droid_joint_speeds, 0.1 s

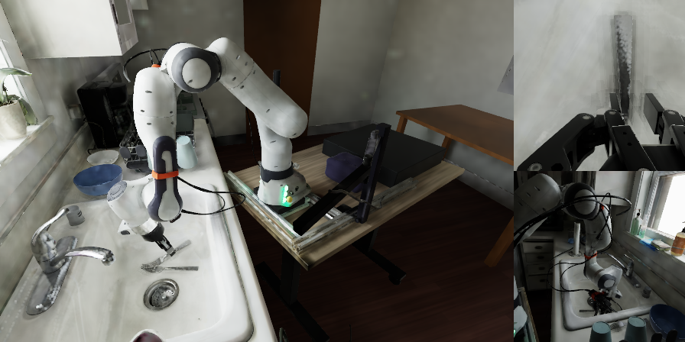R joints -9 44 -2 -126 -10 152 -11, 422 -88 -160, -30 -5 -95, -20 98 2, 30. Camera 541 676 605, -48 -71 -51, -83 56 0

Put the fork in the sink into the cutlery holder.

[0.00, 0.00, 0.00, 0.00, 0.00, 0.00, 0.00, 0.66]
